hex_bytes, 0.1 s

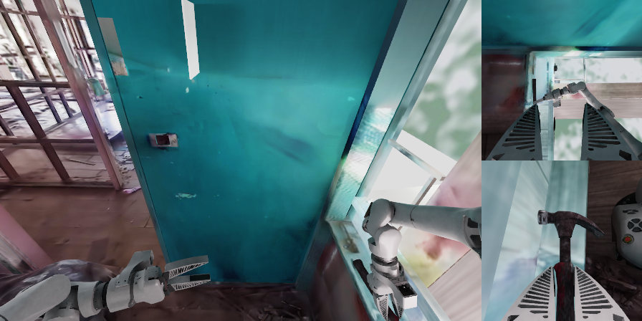R 533 786 276, 29 91 -30, -96 28 -8, 35. L -90 569 303, 96 0 26, 0 -100 0, 83. Base. Camera 1643, 1 54 84, 100 -3 0

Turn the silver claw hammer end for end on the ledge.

7F78027FF800800800FFF8008008008008008004C2800800800
